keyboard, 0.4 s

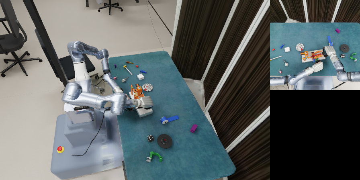R 58 1005 750, -24 76 61, 93 0 36, 29, tips -21 97 107, -39 122 133, -34 77 77, -48 82 64, -65 80 58. L -39 1094 791, 44 88 15, 33 -1 -94, 15, tips -6 102 110, 12 113 144, 13 82 71, 32 78 72, 49 80 66. Camera 1142, -1 75 67, 100 1 0

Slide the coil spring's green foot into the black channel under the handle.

R> x5 L> d5 w1 x15
